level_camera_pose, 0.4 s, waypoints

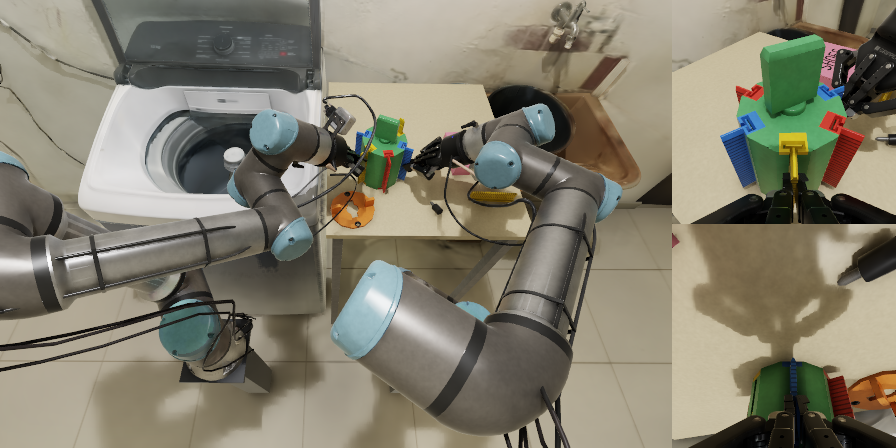R 199 660 581, -61 73 30, -43 1 -90, 6. L 70 629 567, 57 70 42, 59 0 -81, 6. Camera 1611, 1 85 52, 100 -2 0
R550665395439573530457501410006 L518657392557570542559500419006

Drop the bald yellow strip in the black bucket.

R550665395438573529458500409030 L518657392557570542559500419000
